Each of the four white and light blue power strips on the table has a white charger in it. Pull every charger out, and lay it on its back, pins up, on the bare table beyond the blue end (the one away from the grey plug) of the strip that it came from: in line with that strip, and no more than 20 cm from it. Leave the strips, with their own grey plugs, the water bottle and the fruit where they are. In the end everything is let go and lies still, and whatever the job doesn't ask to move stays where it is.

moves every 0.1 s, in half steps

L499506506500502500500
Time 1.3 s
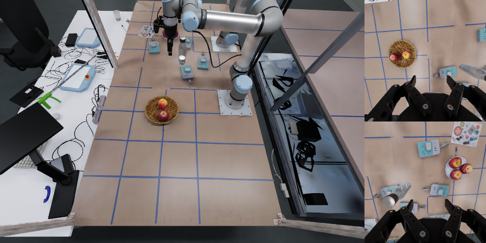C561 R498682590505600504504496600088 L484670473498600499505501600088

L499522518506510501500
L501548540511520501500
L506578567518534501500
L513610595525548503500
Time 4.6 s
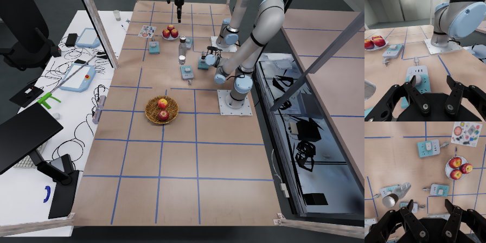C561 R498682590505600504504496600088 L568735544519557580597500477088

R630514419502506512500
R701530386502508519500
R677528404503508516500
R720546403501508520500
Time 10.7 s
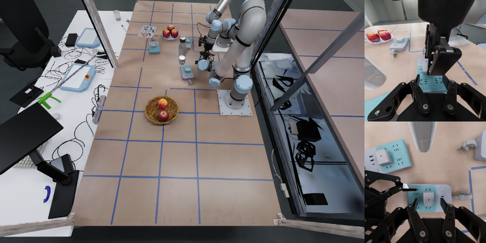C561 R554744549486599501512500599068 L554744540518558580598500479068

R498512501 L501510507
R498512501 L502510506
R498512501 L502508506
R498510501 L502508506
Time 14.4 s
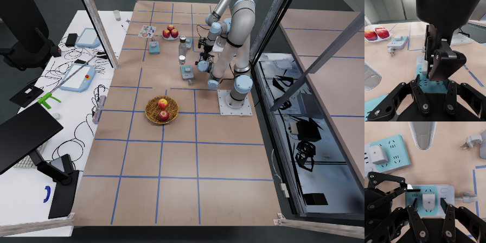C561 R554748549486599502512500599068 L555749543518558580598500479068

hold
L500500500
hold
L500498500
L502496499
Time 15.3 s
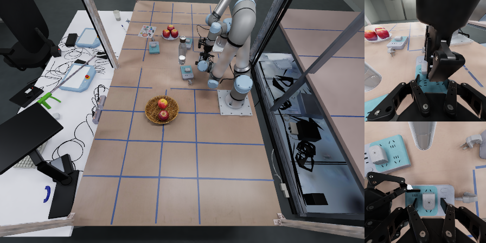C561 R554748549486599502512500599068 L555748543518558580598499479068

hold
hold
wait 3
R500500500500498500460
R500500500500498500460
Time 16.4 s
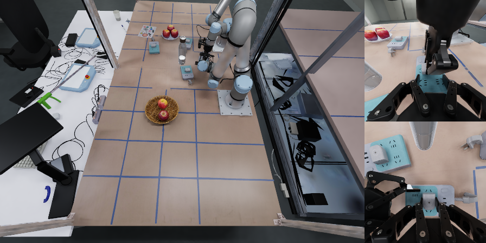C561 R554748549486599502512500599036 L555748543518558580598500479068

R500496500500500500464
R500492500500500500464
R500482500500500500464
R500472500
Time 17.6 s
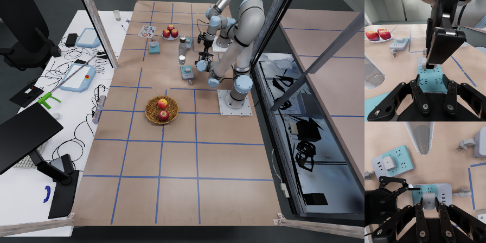C561 R553737547490599494521508598036 L553743540521555581598494479068

R490460475464542480490 L478434464519496454500
R489460473462544479490 L477434465523494448500
R489460470461544480490 L477434465524494444500
R489458470461544480490 L475434466525494441500
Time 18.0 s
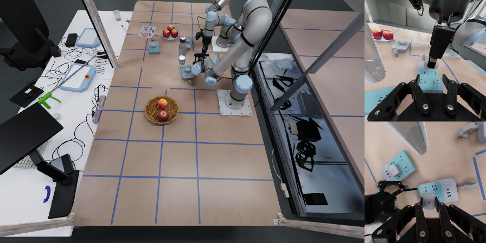C561 R552732544496598480539520590036 L551736536530542586595476479068

R488456469461544480490 L475434466525494441500
R489458468460544479490 L476434468525494441500
R489456468460544479490 L476434468525494441500
R488456466460544479490 L478436469525494441500
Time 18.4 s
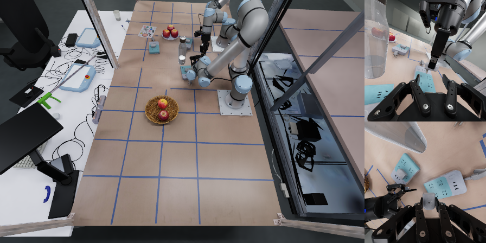C561 R550727540499593464556530577036 L548729532536525590587455478068

R488456466461544477490 L479438468525494441500
R487456464461544477490 L479440468525494441500
R487456464462544479490 L481444467526494440500
R485454463461544480490 L482448465526494440500
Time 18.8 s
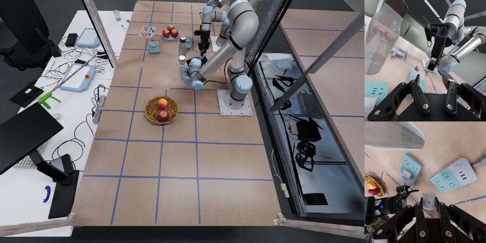C561 R549722536499587451570535562036 L546722528538509592576440475068

R485454463461544480490 L482450465525494439500
R485454463460544479490 L484454467524494440500
R485454463460544479490 L485458466524494440500
R485456463460544479490 L487460472525494441500
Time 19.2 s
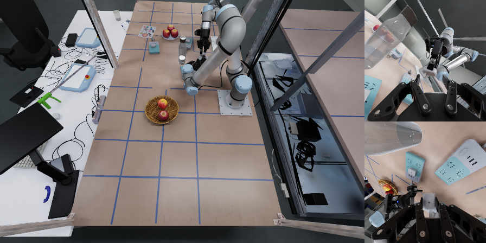C561 R547716531495577436584538539036 L544716524535488593557424468068

R484456464461544477490 L491462476525494441500
R484456464461544477490 L493460482525494441500
R487456464461544477490 L496458488525494441500
R485454463460544479490 L495452494523496443500
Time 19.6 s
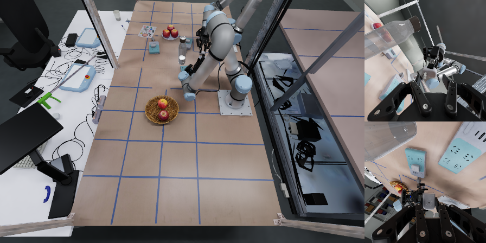C561 R545710527489566426592534516036 L544712522528470591538416461068

R486452460460544479490 L495444497523496446500
R485448456468536482490 L493434498517496458500
R484444454473528486490 L492426499512498470500
R488448456484518490490 L492430496507498484500
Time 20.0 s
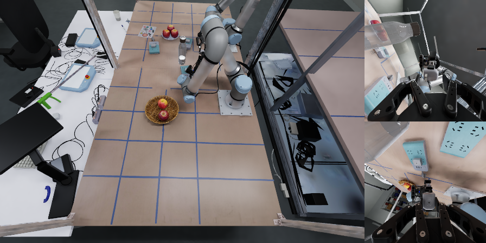C561 R543704522481556420596528497036 L543704521520459589522413455068

R487452459489510493490 L491436492504500492500
R491464469495506497490 L494454492
R494478479 L495470494
R498488488 L497482497
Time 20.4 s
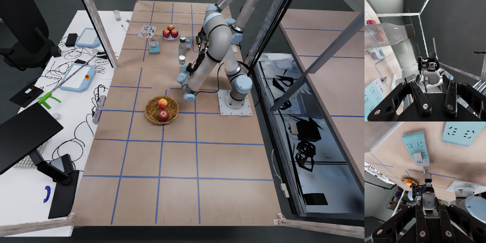C561 R541700518479554419596526493036 L542699521519457589520414454068

R499494493 L499490498
R500498497 L499494498
hold
hold
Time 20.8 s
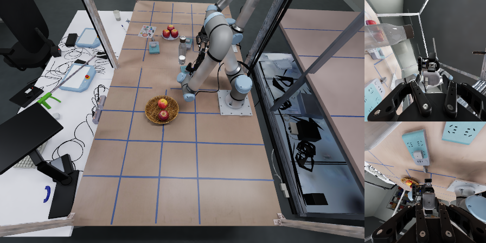C561 R541699518479554419596526492036 L542698520519457588520414454068

hold
hold
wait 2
L500500500500500500460
L502498499500500500460
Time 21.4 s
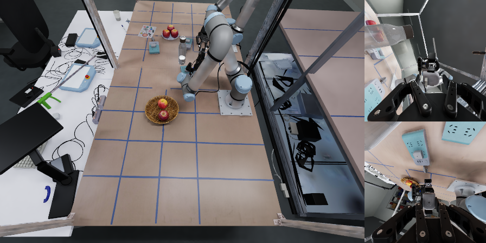C561 R541699518479554419596526492036 L542697520519457588520414454068

L502498499500500500460
hold
L502500499500500500460
L503500500500500500460
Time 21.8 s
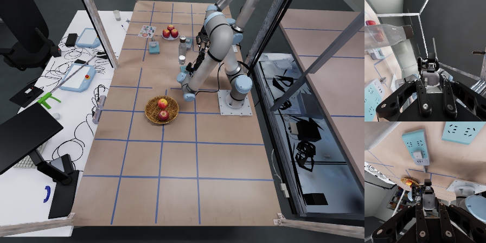C561 R541699517479554419596526492036 L542697520519457589520414454046

L503500500500500500460
L501500502500500500460
R498500501500500500532
R498500501500500500532 L500500500
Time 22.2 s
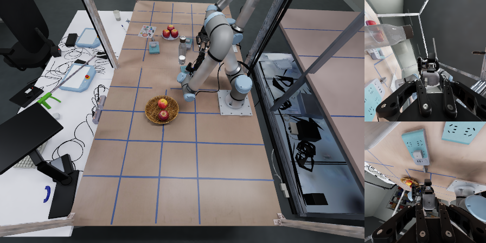C561 R541699517479554418596526493036 L542697520519457589520414454046

R500494510500500500532 L498506491
R504488520500500500532 L496514483
R499488524500500500531 L496522480
R496490527502500499514 L498530478497498500490
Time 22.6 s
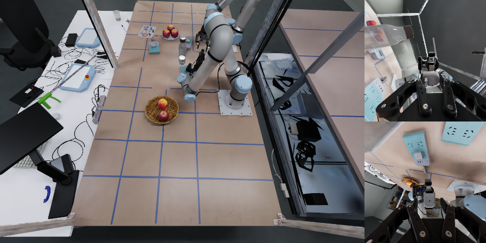C561 R541698519479554418596526493068 L542698519519457588521414454046

R486500521505502496500 L501534482492498499490
R480508514507506492500 L502538486486498498490
R474514506513510487500 L504538489477496500490
R470518501516514482500 L505540493470496501490
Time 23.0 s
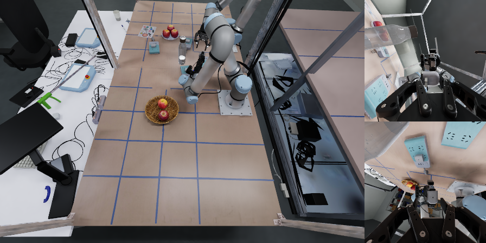C561 R539699521479557420597524491068 L542702517518462591521411459046

R469522497523518474500 L503540495462494500490
R469524494529522469500 L505542496456494500490
R469524494534526465500 L503542497452492500490
R469526494535528461500 L502542496449492500490
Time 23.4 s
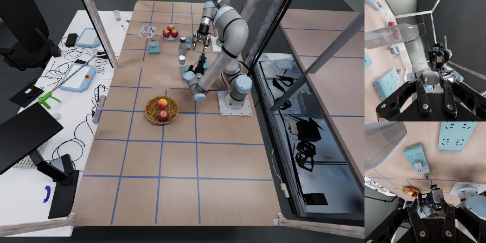C561 R536702521480568429598513485068 L544707516517478596521406475046

R471524495537530460500 L502542496446492500490
R471524495539530459500 L502542496444492501490
R471524495539530459500 L503542495444492501490
R471524495540530457500 L502542493444490501490
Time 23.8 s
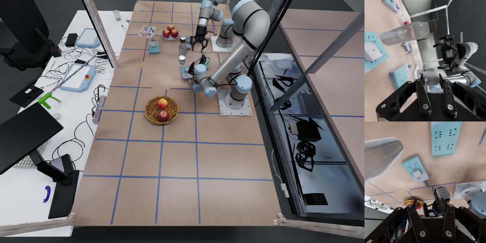C561 R532705520485581443596499474068 L545712516514501599522402498046

R472524497540530457500 L502540493444490501490
R472524497540530457500 L502540493444490501490
R473524496540530457500 L502540493446490500490
R473524496540532457500 L502540493446492500490
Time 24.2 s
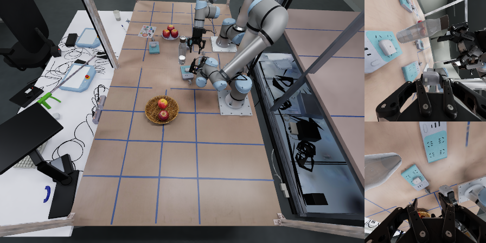C561 R528708520495591459591487461068 L545717515511524596522405521046

R472524494539532459500 L503540495447492501490
R472524494539532459500 L505538493447492501490
R472524494539530459500 L505538493446492503490
R473524496540530457500 L504538492446492503490
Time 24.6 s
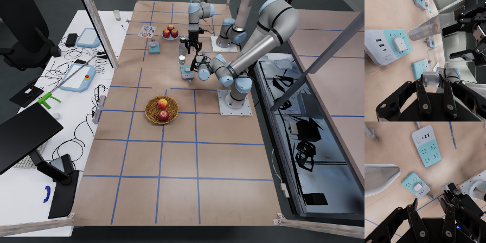C561 R525711519507596474582479446068 L546722514508545589521412543046

R473524496540530457500 L504538492444492501490
R475522494540530457500 L504538492444492501490
R475522494540530457500 L504538492446492503490
R474524493540530457500 L504536492446492503490
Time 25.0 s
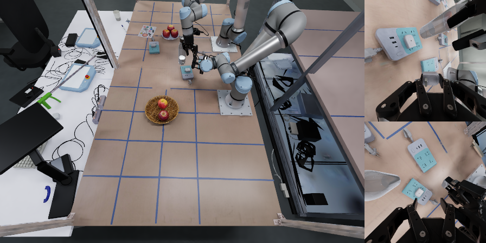C561 R522714519523597488570475433068 L547727513506565576520425563046

R474524493540530457500 L505536493447492501490
R474524493540530457500 L505536493447492501490
R475524492540530457500 L505536493447492501490
R477524493540530457500 L502534493446492503490
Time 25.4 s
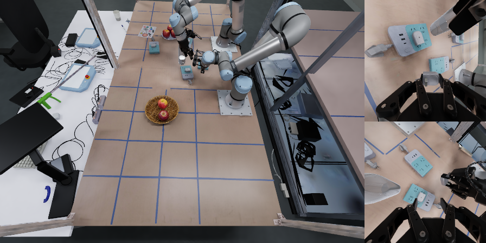C561 R519717518539592500556476421068 L548732512504580559518441579046

R477524493540530457500 L502534493446492503490
R477524493539532459500 L502534493446492503490
R475526492539532459500 L502534493446492503490
R475526492539532459500 L502534493446492503490
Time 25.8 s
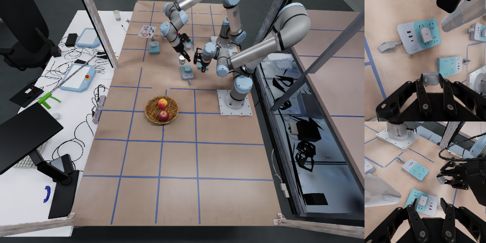C561 R516719517555583508542481411068 L549737511502592539516461591046

R475526492540530457500 L502534493446492503490
R475526492540530457500 L502534493447494501490
R477526490537528460500 L503534495450494502490
R477528490535528464500 L503534495453494502490
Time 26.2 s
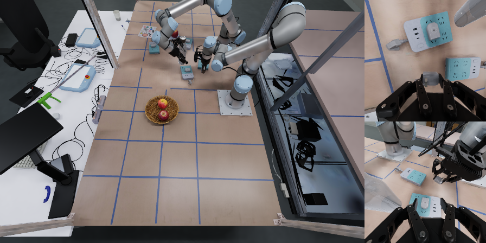C561 R513722516570570513528490404068 L550741510501598518513482598046

R478528489529522469500 L503534497461496503490
R480528491524518476500 L503532497468496502490
R482522491518514481500 L502528499477498500490
R484522493513510487500 L502526499486498501490
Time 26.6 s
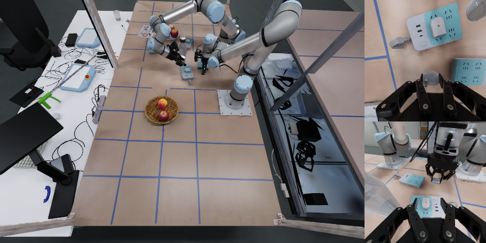C561 R511726515579560514519498402068 L550745509500600503511497599046

R487520493508506491500 L500524500490500500490
R487520493506504495500 L501522502
R488518494 L501518502
R488516494 L501518502
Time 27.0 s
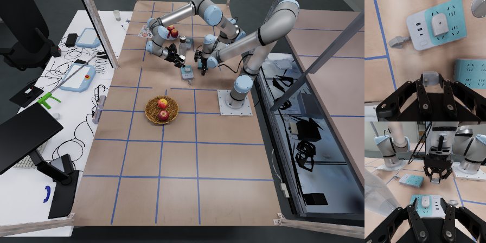C561 R509728514581557514517500401068 L550747509500600500511500599046

R489516496 L501518502
R491514495 L501518502
R491514495 L501518502
R491514495 L501516502
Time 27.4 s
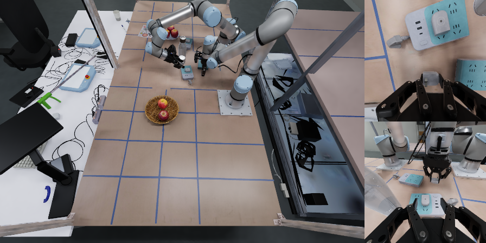C561 R508729513581557514517500401068 L550749509500600500511500599046

R492512496 L501516502
R492510496 L501512502
R493510498 L501512502
R495508497 L501510502
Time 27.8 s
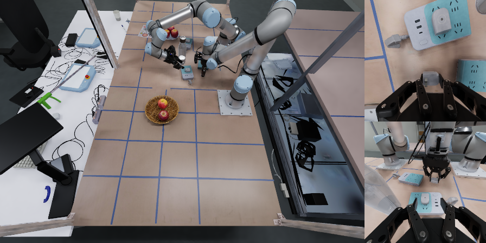C561 R507730513581557514517500401068 L550751509500600500511500599046

R495508497 L501510502
R495508497 L501510502
R495508497 L501510502
R495508497 L500510503
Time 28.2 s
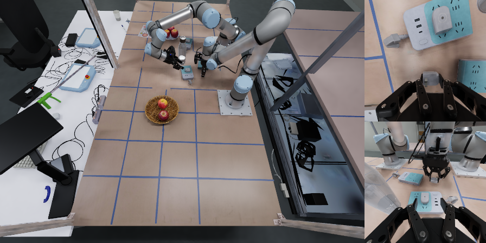C561 R507731513581557514517500401068 L551752509500600500511500599046

R495508497 L500510503
R495508497 L500510503
R495508497 L501510502
R495508497 L501510502
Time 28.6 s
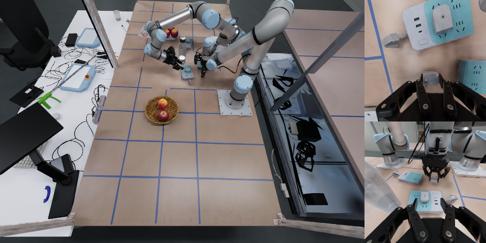C561 R506732512581557514517500401068 L550753509500600500511500599046

R496508498 L501510502
R496508498 L501510502
R496506498 L501508502
R497504500 L501506502
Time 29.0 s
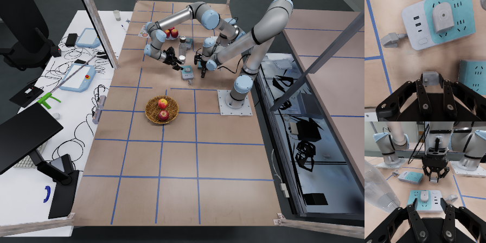C561 R506733512581557514517500401068 L550754509500600500511500599046

R497504500
hold
hold
hold
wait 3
